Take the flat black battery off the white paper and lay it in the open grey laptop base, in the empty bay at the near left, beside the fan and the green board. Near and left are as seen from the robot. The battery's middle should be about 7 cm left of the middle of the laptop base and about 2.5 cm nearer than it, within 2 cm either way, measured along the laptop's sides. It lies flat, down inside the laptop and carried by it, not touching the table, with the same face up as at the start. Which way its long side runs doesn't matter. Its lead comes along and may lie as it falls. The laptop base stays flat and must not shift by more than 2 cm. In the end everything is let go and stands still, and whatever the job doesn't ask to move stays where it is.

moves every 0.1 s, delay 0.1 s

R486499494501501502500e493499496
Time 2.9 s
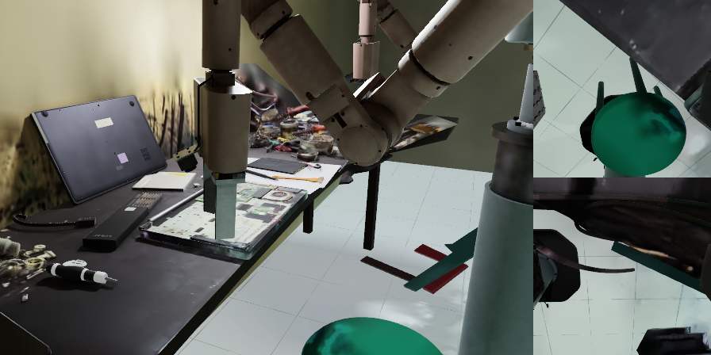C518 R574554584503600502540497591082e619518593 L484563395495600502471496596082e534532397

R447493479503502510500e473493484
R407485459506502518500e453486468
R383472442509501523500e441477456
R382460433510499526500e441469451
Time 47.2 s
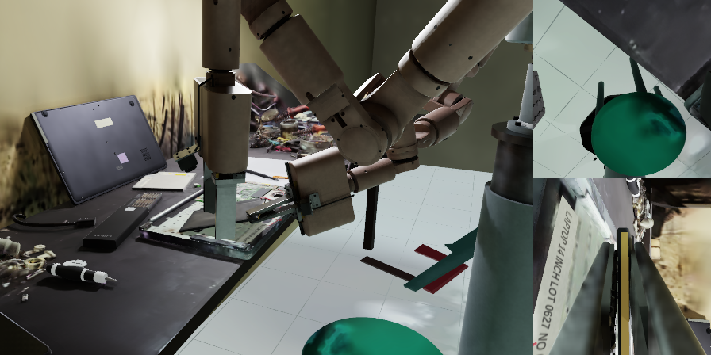C518 R493579437408521467477403503005e614542516 L484563395495600502471496596082e534532397

R500503500
R500500500
R500500500
hold
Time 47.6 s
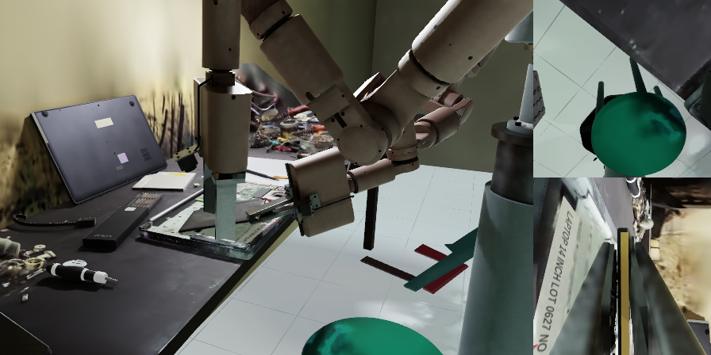C518 R493579437408521466477403502005e614542515 L484563395495600502471496596082e534532397

hold
hold
R500500500500500500518
R500500500500500500518
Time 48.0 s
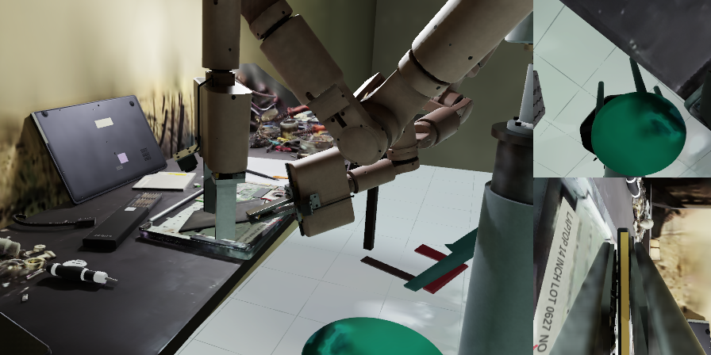C518 R493579437408521466477403502009e614542515 L484563395495600502471496596082e534532397

R500500500500500500509
hold
hold
hold
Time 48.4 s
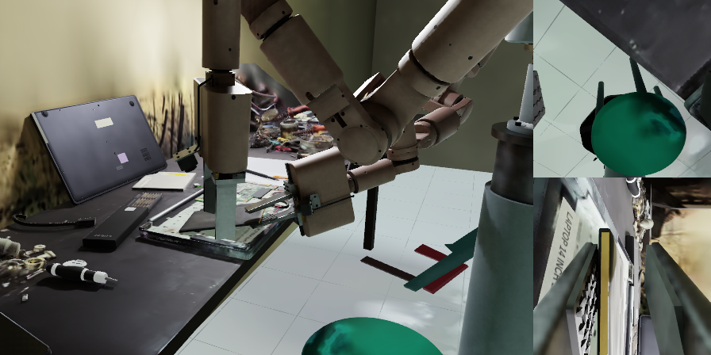C518 R493579437408521466477403502022e613542516 L484563395495600502471496596082e534532397

R500502500503499496500
R500504499506497492500
R499502499506496490500
R499502500508496490500
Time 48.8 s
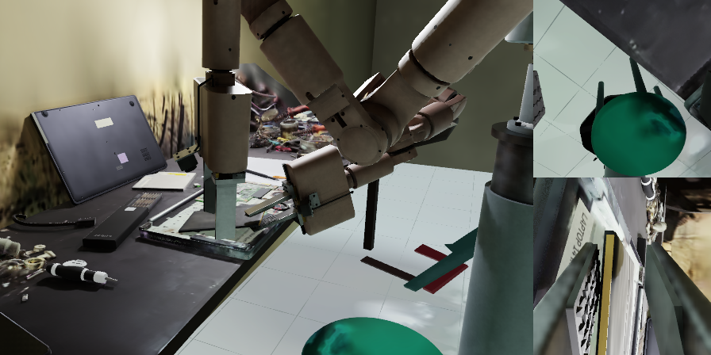C518 R493581436411530466470405496022e609538519 L484563395495600502471496596082e534532397

R501500501508496490500
R502499501508496490500
R505498501505498495500e491491505
R508497501e505506504
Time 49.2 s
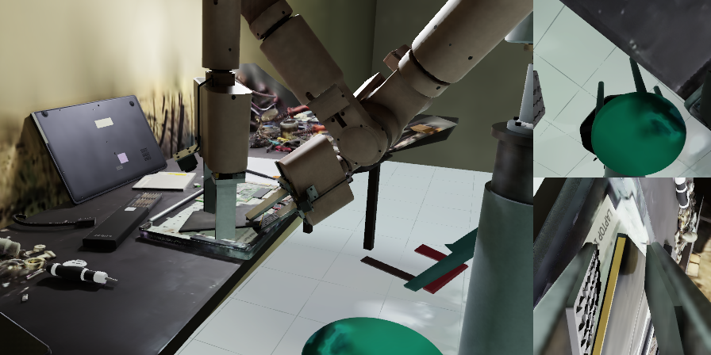C518 R494581436418546465458411483022e599529524 L484563395495600502471496596082e534532397

R512501502
R512501503
R511500503
R511499503
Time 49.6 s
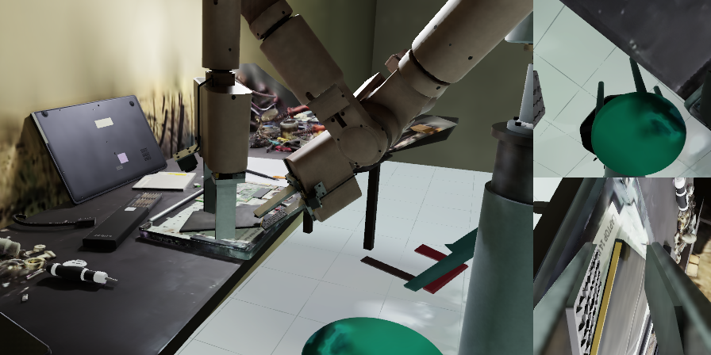C518 R498581437418546465458411482022e601532527 L484563395495600502471496596082e534532397

R507499502
R509495503e507508505
R512489503e507508507
R516482504
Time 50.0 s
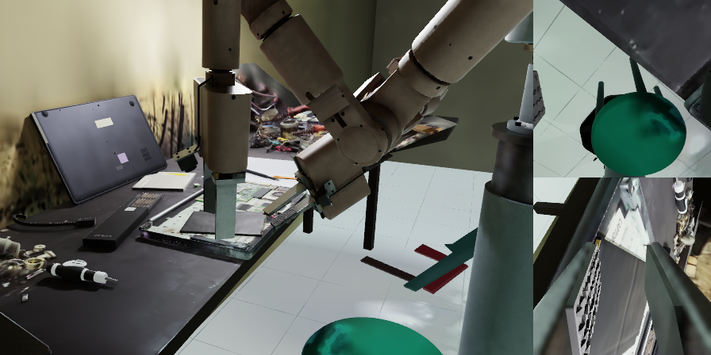C518 R503579437418546465458411481022e603534529 L484563395495600502471496596082e534532397

R518476504
R511485503
R503496502
hold
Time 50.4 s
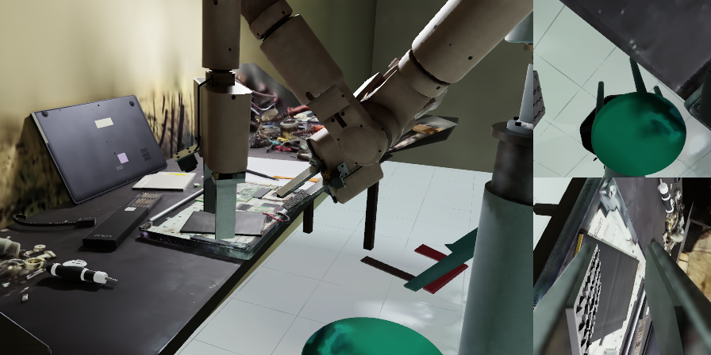C518 R508572438418546465458411483022e603535533 L484563395495600502471496596082e534532397

hold
hold
R504492502500500500540
R508485503500500500540
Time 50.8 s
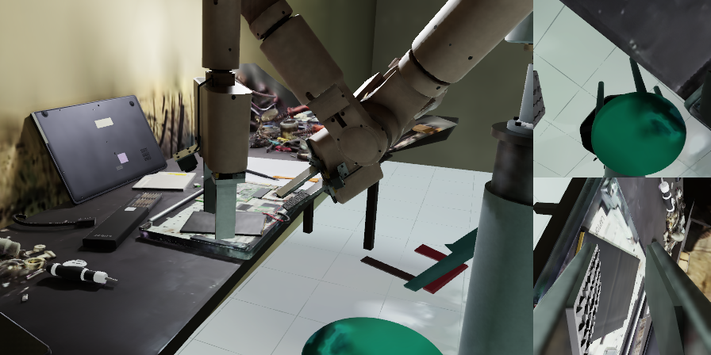C518 R508572439418546465458411482034e603535533 L484563395495600502471496596082e534532397

R509481504500500500537
R508482505500500500521
R508482504500500500507
R509482504
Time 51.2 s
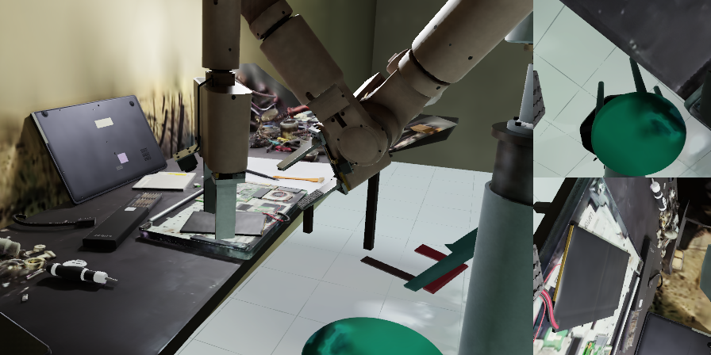C518 R512565440418546465457411482081e602533536 L484563395495600502471496596082e534532397

R506489502
R501496501
hold
hold
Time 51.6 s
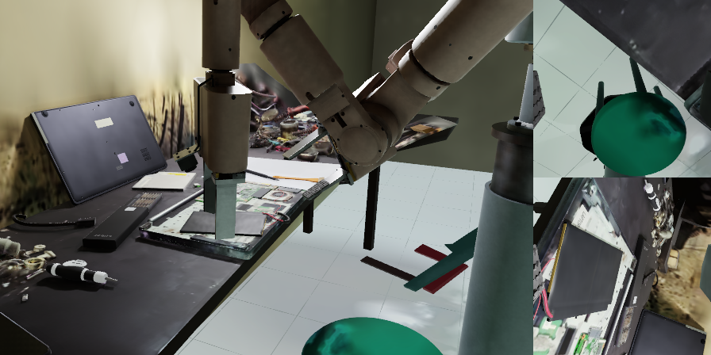C518 R514561441418546465458411482081e602533537 L484563395495600502471496596082e534532397

hold
hold
hold
hold
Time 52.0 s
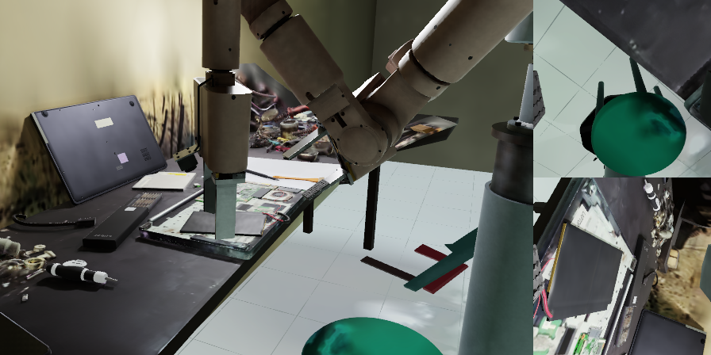C518 R514561441418546465458411482081e602533537 L484563395495600502471496596082e534532397

hold
hold
hold
hold
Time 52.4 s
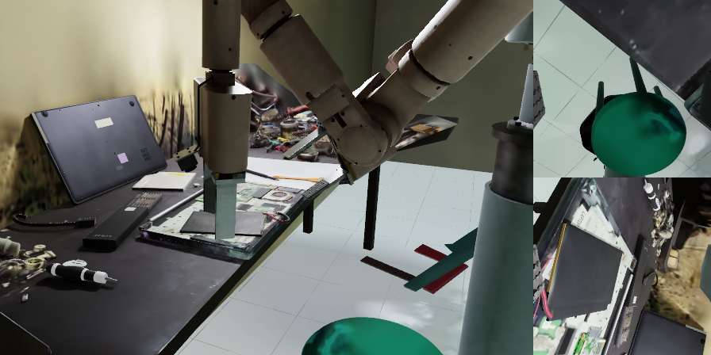C518 R514561441418546465458411482081e602533537 L484563395495600502471496596082e534532397

hold
hold
hold
hold
